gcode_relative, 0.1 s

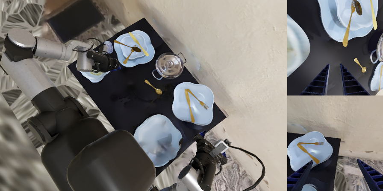R 433 -217 218, 80 14 -59, 14 -99 -4, 103. L 305 409 105, 45 -7 -89, 78 -47 43, 27. Camera 164 -13 1098, 15 19 -97, 78 -62 0

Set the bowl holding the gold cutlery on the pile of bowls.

T2 G91 G1 X8.3 Y12.0 Z-0.5 A-0.6 B0.2 C1.9 S27.9
